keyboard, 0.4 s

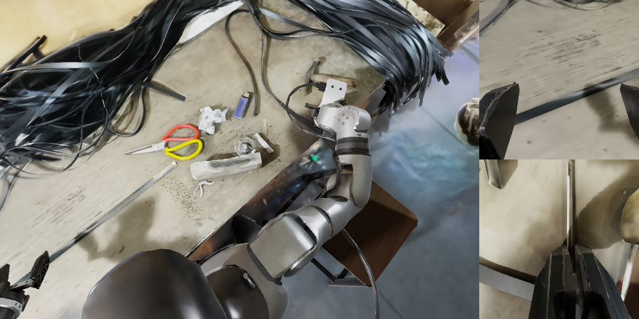R 225 699 331, 13 89 45, 95 1 -30, 5. L -439 595 -46, -19 62 76, 95 -9 31, 80. Camera 711, 0 96 28, 100 0 0

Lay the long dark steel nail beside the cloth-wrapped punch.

R> z10
